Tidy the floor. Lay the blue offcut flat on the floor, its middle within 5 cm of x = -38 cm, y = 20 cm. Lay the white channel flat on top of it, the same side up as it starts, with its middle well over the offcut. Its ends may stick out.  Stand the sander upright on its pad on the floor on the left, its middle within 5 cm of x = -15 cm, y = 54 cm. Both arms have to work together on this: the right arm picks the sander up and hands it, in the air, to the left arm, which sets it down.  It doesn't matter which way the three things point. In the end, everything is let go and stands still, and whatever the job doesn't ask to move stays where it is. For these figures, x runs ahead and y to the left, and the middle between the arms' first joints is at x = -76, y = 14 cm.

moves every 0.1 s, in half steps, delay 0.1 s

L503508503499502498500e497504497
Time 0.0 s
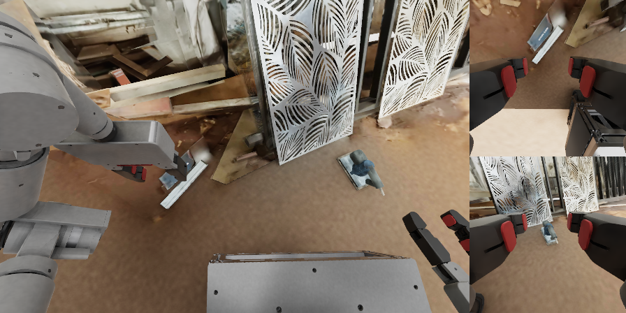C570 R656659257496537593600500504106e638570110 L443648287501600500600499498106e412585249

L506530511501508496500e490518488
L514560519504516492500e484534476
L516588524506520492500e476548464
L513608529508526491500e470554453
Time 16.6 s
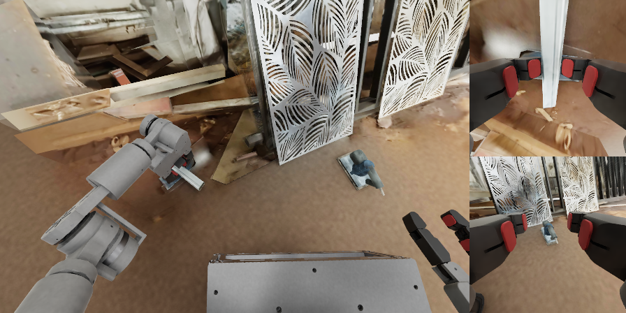C570 R656659257496537593600500504106e638570110 L436729316494600503437499423020e426598249

L499504504
L500504506500504500493
L499504504
L499502504
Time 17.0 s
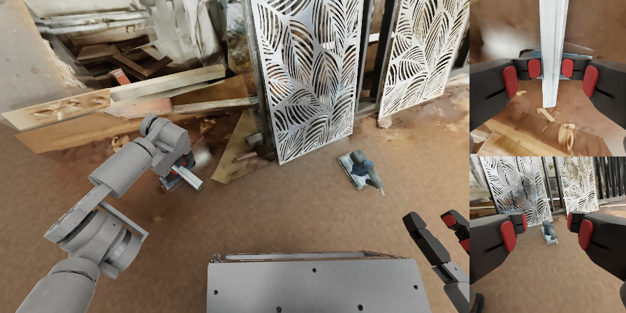C570 R656659257496537593600500504106e638570110 L435730317494600503435498424020e427598250

L501504502500502500493
L501504504
L499504504500504500493
L499502504
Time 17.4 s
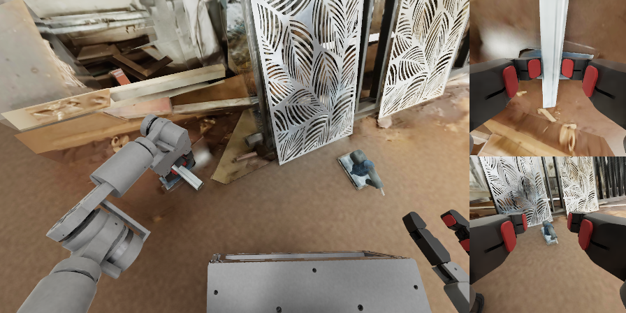C570 R656659257496537593600500504106e638570110 L435731318493600503434498425020e428598250

L501502504
L501504504500502500493
L499504503
L499502504500502500493
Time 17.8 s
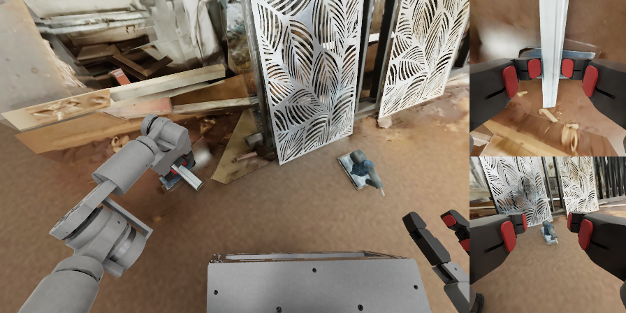C570 R656659257496537593600500504106e638570110 L434731319493600503432498426020e430597251

L499502504
L501500504499502498540
L503500501499502498540
L500500500500500500540e498508494
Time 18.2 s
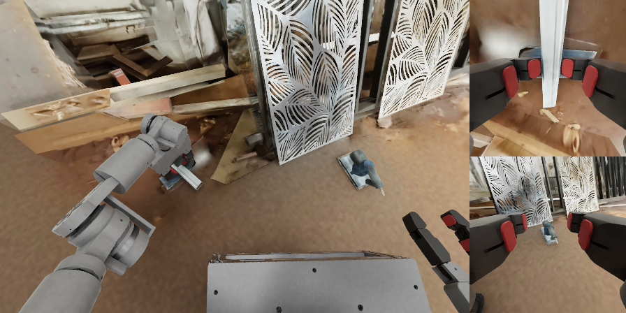C570 R656659257496537593600500504106e638570110 L434732319494600503431498427037e431596252

L500500500500500500540e498508494
L503500501500500500540
L501500497500500500528
L499500498500500500521e492504496
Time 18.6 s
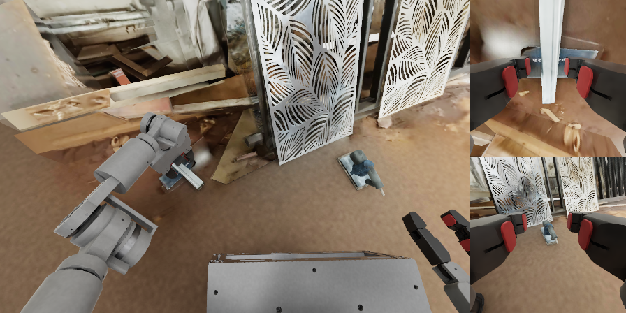C570 R656659257496537593600500504106e638570110 L435731320494600504431499427097e432596252

L497500499500500500508
hold
hold
hold
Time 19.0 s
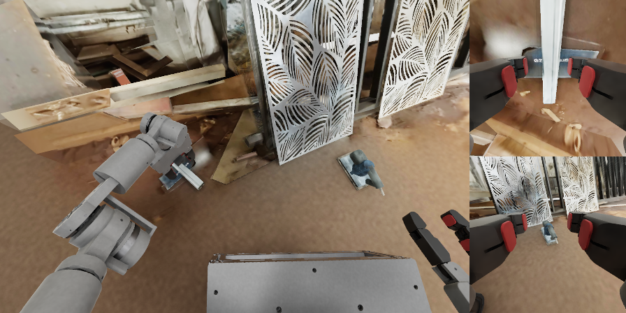C570 R656659257496537593600500504106e638570110 L435731320495600504431499427106e431596252

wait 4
L488498510503500503500e496500499
L460490532510498512500e483496499
L435484548516496518500e470490499
L428486546516498518500e463488497
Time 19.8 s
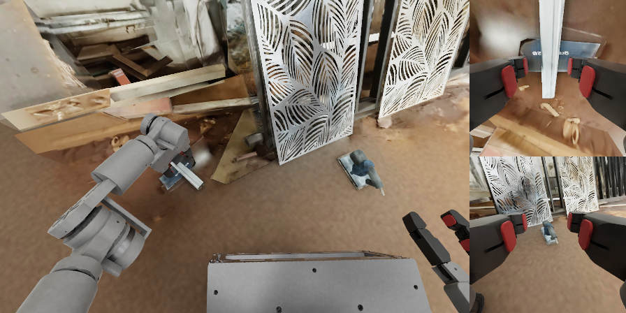C570 R656659257496537593600500504106e638570110 L429730324489599508432499427106e429596251

L443494531513500515500e467488496
L464498513507500510500e476492497
L487500504e489498497
hold
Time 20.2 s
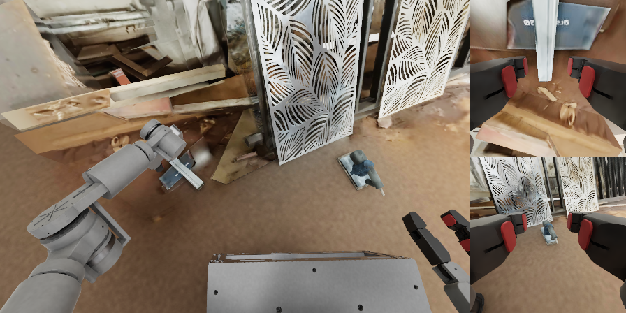C570 R656659257496537593600500504106e638570110 L419729329480597516433498426106e423594251

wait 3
L502502499
L502504499
L503504501e501520489
L503504501503502501500e504526486
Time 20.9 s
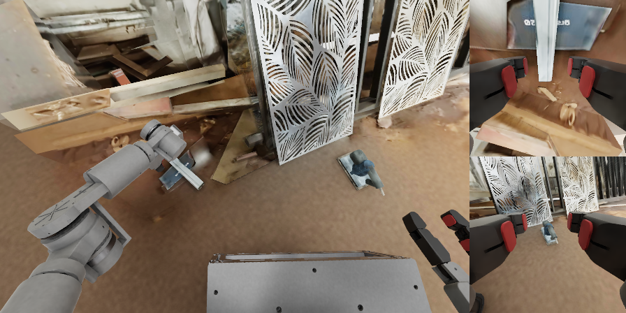C570 R656659257496537593600500504106e638570110 L420729330480597516433499426106e424595251

L504506501
L501506497
L502504499
L503504501e516522491
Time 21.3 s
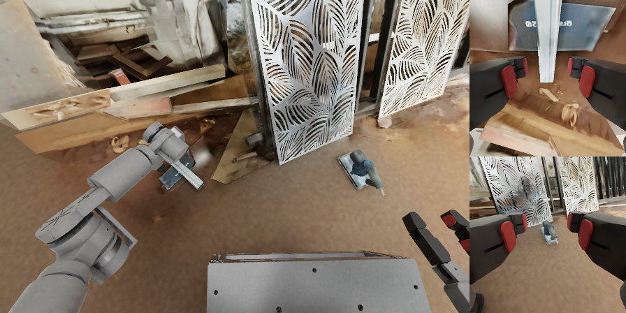C570 R656659257496537593600500504106e638570110 L420730330480596518432499427106e424598249

L502504499e517526488
L503506497
L501506497
L500504500
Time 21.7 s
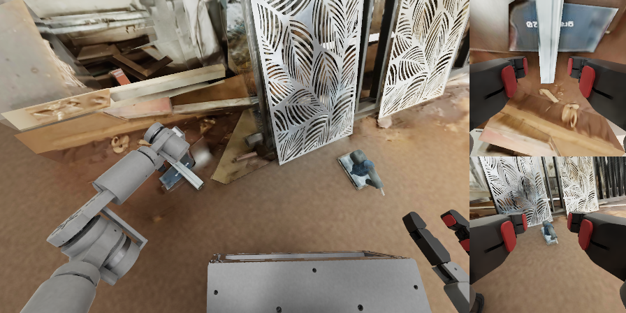C570 R656659257496537593600500504106e638570110 L421731330480596518432499427106e426601247

L500504500
L500506500
L500506500e511510496
L500504500e511510496
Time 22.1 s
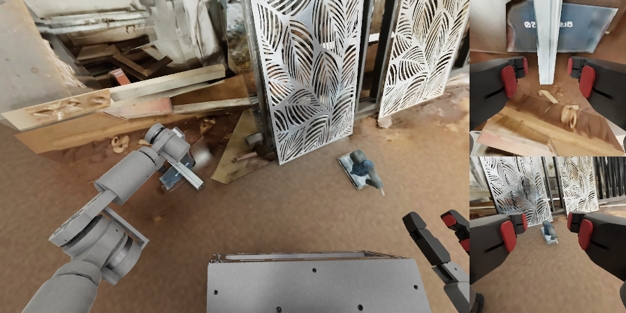C570 R656659257496537593600500504106e638570110 L421732330480596517432499426106e427601248

L500504500
L500506500
L499506498
hold
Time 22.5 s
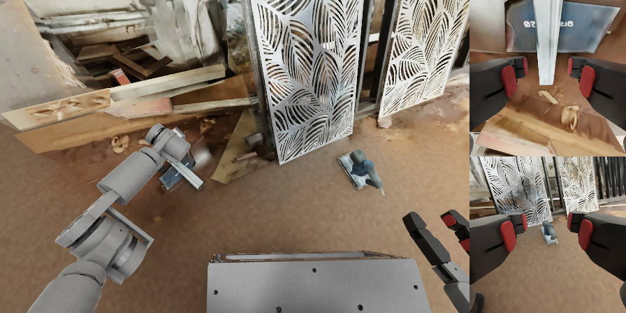C570 R656659257496537593600500504106e638570110 L420733330479596517432499426106e428602247

L502504499
L502504499
L500504500
hold
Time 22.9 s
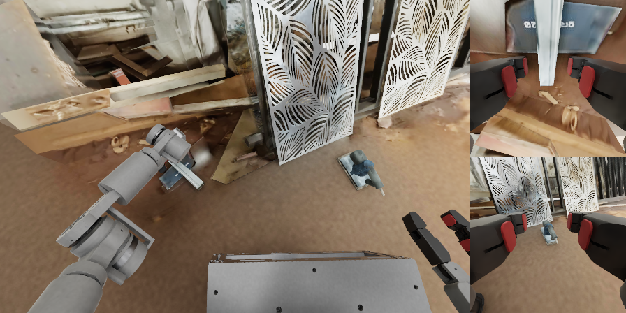C570 R656659257496537593600500504106e638570110 L421733330479596517432499426106e429603247

hold
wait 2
L503500497
L505500496
L505502494
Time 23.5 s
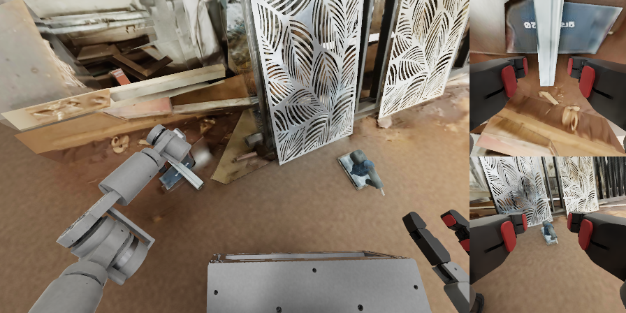C570 R656659257496537593600500504106e638570110 L421733330480596518432499427106e429603247

L503502495499498503500
L503502495
L505500496
L505500496
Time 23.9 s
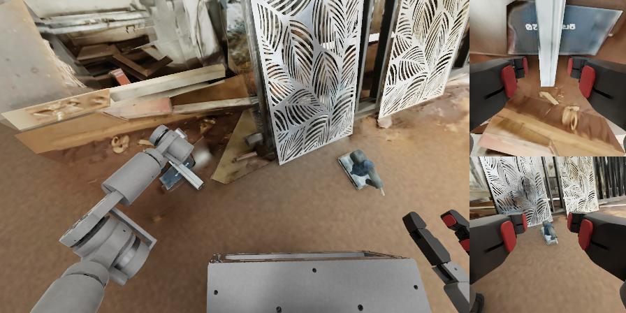C570 R656659257496537593600500504106e638570110 L422733330478596518432498426106e430603247

hold
hold
L503502497499502498500
L505502496
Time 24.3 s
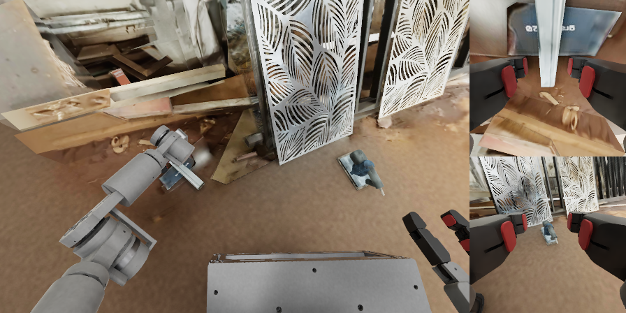C570 R656659257496537593600500504106e638570110 L422733330479596518432498427106e430603247

L505500496497504499500
L503500497
L505500496500504500500
L506500498500504500500
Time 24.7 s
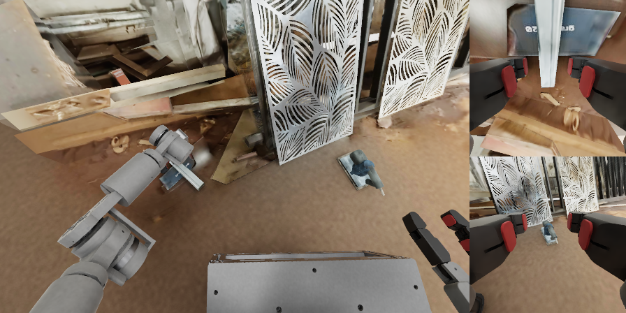C570 R656659257496537593600500504106e638570110 L423733329480596517430498428106e429603247

L503502497499504498500
hold
hold
hold
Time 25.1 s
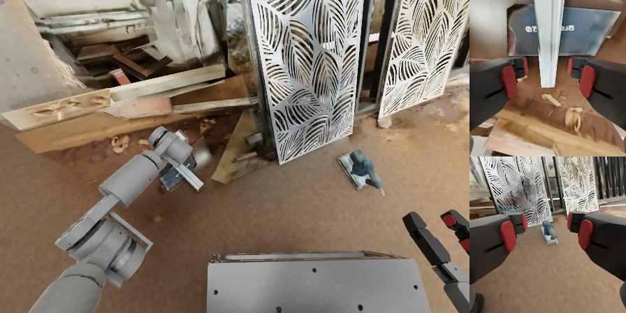C570 R656659257496537593600500504106e638570110 L424733329481597518429499430106e428604246

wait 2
L506500494498506501500
L513500489496512499500
L512502492497510497500
L512502492497510497500
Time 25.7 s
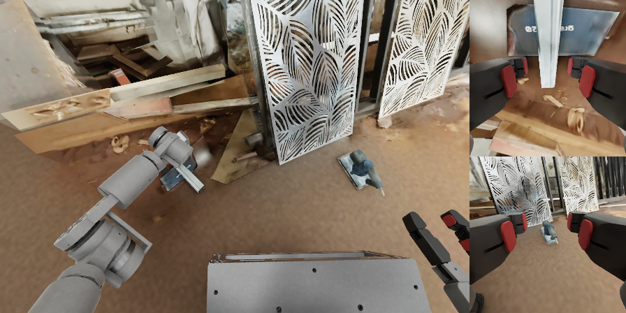C570 R656659257496537593600500504106e638570110 L425733328482597517426498433106e427604245

L513502489497512499500
L512500490497510499500
L510500491497508497500
L515502487497510497500
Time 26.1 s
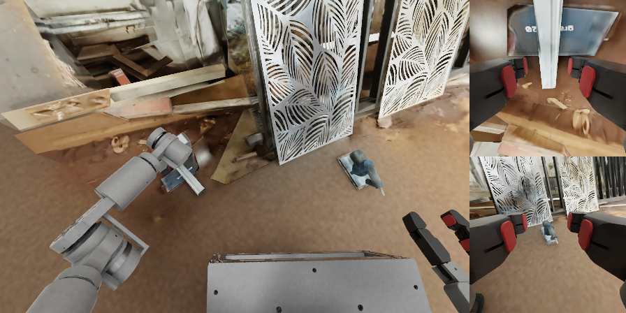C570 R656659257496537593600500504106e638570110 L428733326485597517421498439106e425605244

L511502488497510499500
L511502488496510499500
L512502486495510497500
L514500485495510497500
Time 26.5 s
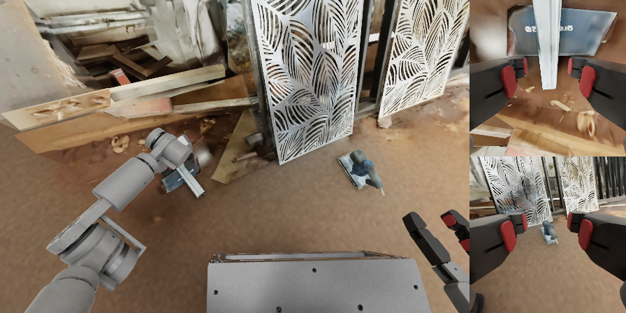C570 R656659257496537593600500504106e638570110 L431733324487598515417498444106e424605244

L512500486495510497500
L512500486497508497500
L512502484497508497500
L510502484496506499500
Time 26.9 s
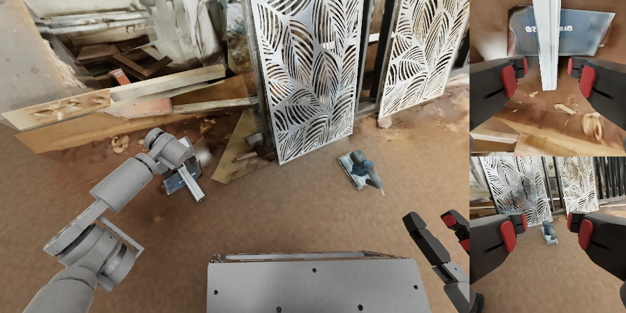C570 R656659257496537593600500504106e638570110 L433734321490599513414498450106e423605243

L508500487496504499500
L508500487
L508500487497504499500
L507502487497504497500
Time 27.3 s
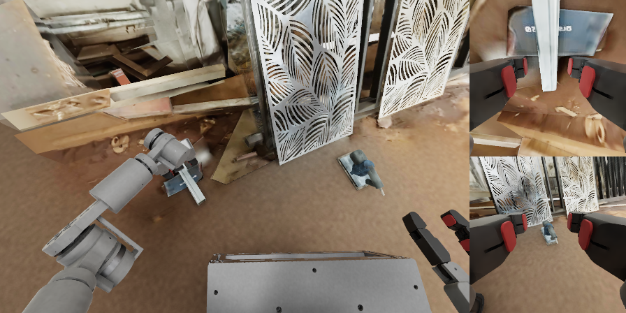C570 R656659257496537593600500504106e638570110 L435734318491599511412498452106e422605243

L505502488
L505500490497502499500
L503502491e508504500
L503500495
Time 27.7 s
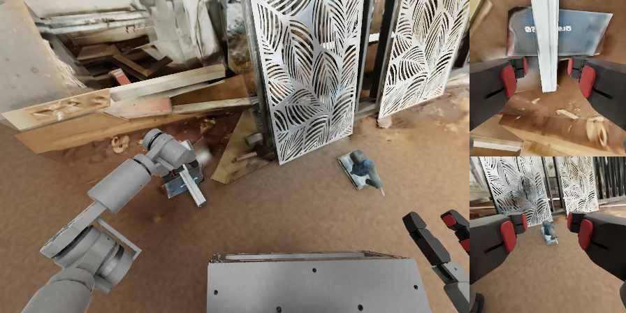C570 R656659257496537593600500504106e638570110 L436734316493599510411498454106e421605243

L502500493497500499500
L504502492
L504500492
L502500493
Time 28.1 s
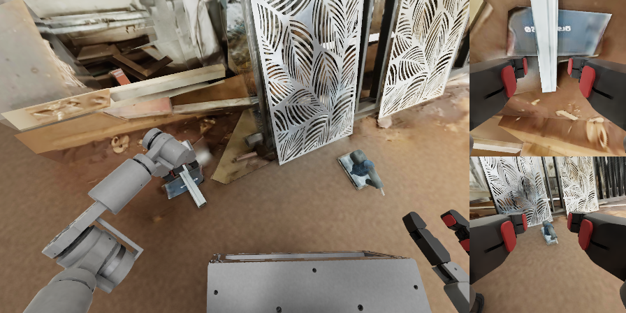C570 R656659257496537593600500504106e638570110 L436734315493599509411498454106e422606242

L502502493
L503500495
L501500496498500501500
L501500496
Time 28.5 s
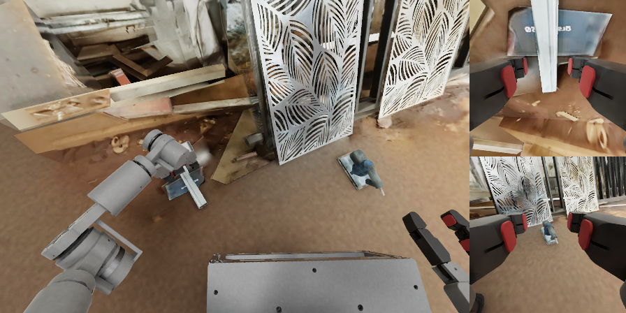C570 R656659257496537593600500504106e638570110 L437734314494599509411498454106e421606242

L503500495
L503500495497500499500
L503502495
L503500495
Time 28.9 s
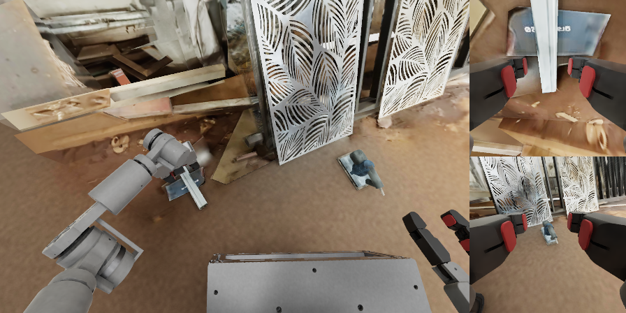C570 R656659257496537593600500504106e638570110 L437734313494600507411498454106e422606242

L502500493
L502502493
hold
hold
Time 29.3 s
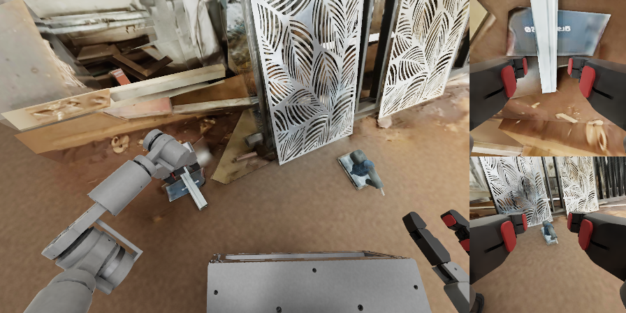C570 R656659257496537593600500504106e638570110 L438734312494600507411498454106e421606242

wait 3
L501500491497498499500
L503500484497496499500
L506502479497494499500
L506502479497494497500
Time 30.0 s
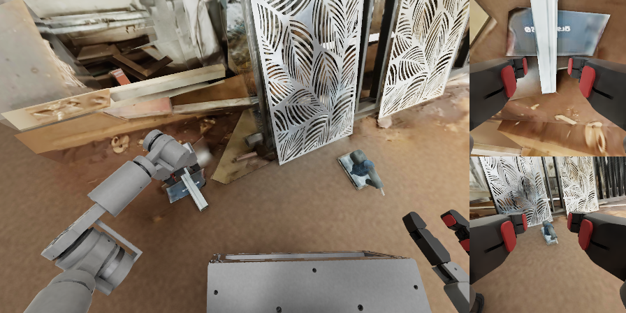C570 R656659257496537593600500504106e638570110 L439734310495600506412498453106e421606241

L506502479
L506502479497494499500
L504502480498490501500
L504500480500490500500
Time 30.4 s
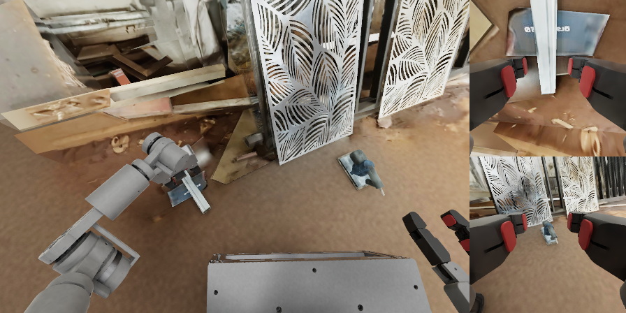C570 R656659257496537593600500504106e638570110 L440734307496600504414498449106e419608239

L504500478500492500500
L503502482500494500500
L502502485500492500500
L505500482500490500500
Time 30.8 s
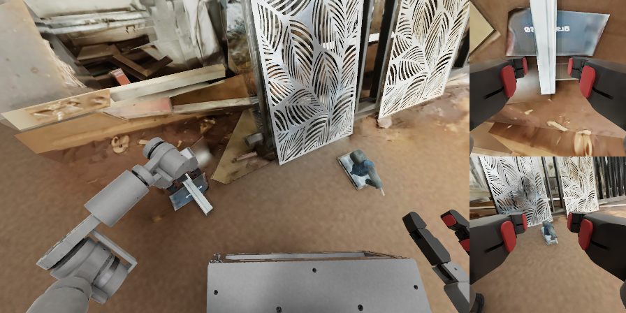C570 R656659257496537593600500504106e638570110 L441734303496600504417499444106e418610237

L506500479500488500500
L503502482498490501500
L503502482498490501500
L505500482500488500500
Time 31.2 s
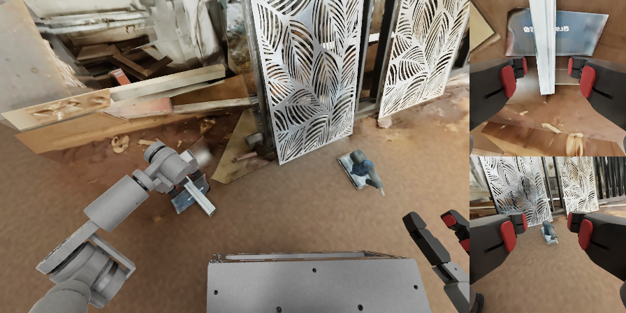C570 R656659257496537593600500504106e638570110 L442734300495600504422499438106e417611235

L504502480500488500500
L503502484500492500500
L504500486500492500500
L507500483500490500500
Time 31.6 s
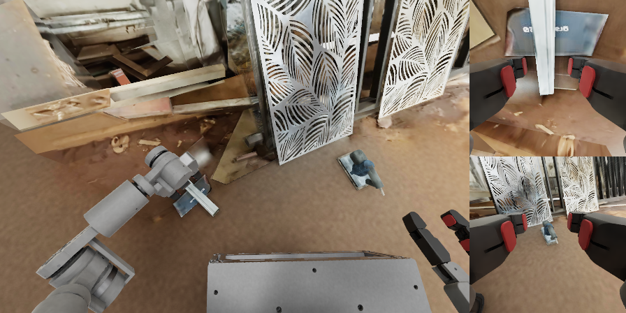C570 R656659257496537593600500504106e638570110 L443734296495600503427499432106e416613232

L507502481500488500500
L504502486500492500500
L504502486500492500500
L508500485500488500500
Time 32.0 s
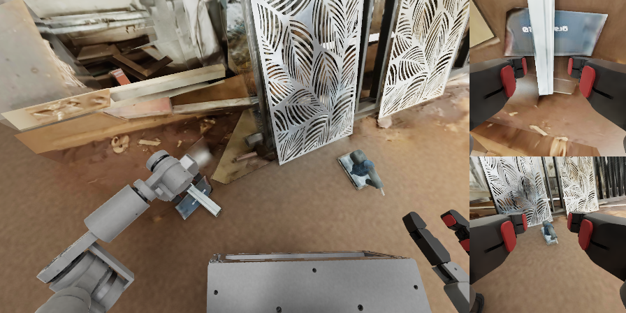C570 R656659257496537593600500504106e638570110 L444734293495600503432499427106e416615230

L507500481498486501500
L505500488500492500500
L507500489500494500500
L510502484500490500500
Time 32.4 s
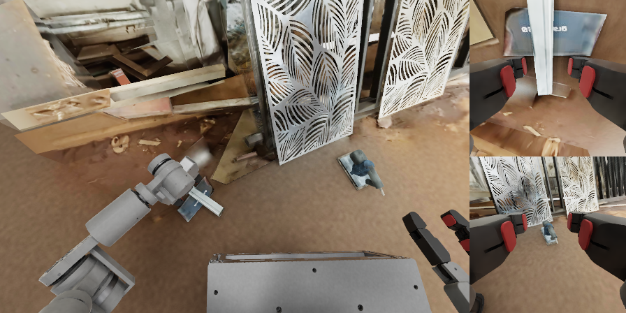C570 R656659257496537593600500504106e638570110 L445734291495600503438499422106e416616229

L509502482500486500500
L507502487500492500500
L507500489500494500500
L508500487500492500500
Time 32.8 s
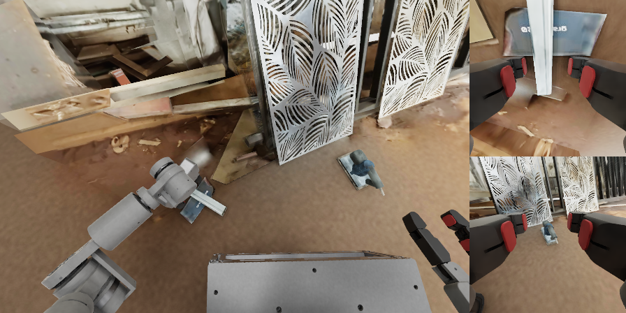C570 R656659257496537593600500504106e638570110 L447734288494600503444499417106e416618227

L510500486498490501500
L509500489499492498500
L508500491499494498500
L505502490500494500500
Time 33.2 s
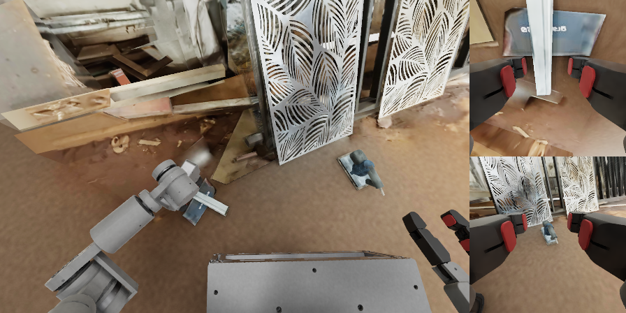C570 R656659257496537593600500504106e638570110 L449734286495600502449499414106e417619226

L508500493
L506500494500494500500
L506500494
L506500494500496500500
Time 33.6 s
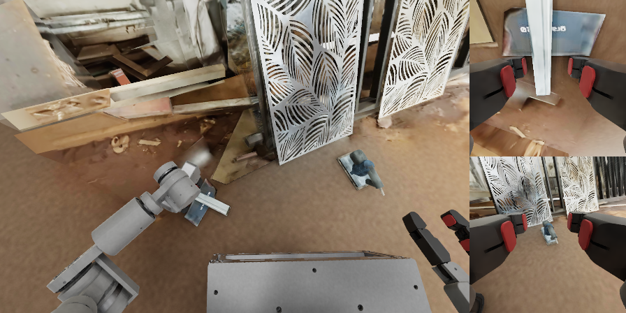C570 R656659257496537593600500504106e638570110 L450734284495600502452499412106e417620225

L506502494500496500500
L505502494
L505500494500496500500
L505500494
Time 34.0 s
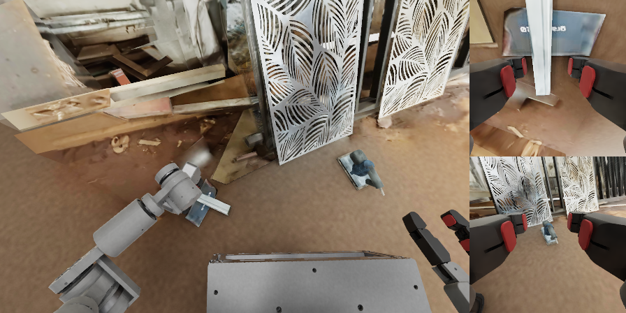C570 R656659257496537593600500504106e638570110 L450734283494600502454499411106e418621224

L505500494500498500500
L503500497500498500500
L505502496
L505500496500496500500
